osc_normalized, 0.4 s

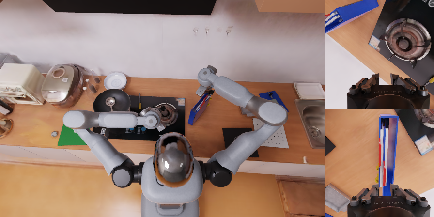R 524 -268 268, 26 -22 -94, 65 76 1, 22. L 427 37 279, 66 -21 -72, -29 81 -50, 24. Camera -138 24 1257, 49 1 -87, -2 -100 -2

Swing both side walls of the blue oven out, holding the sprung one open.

[0.000, -0.001, 0.001, -0.001, 0.000, 0.001, 0.57, -0.011, -0.353, -0.023, 0.215, -0.157, -0.341, 0.53]
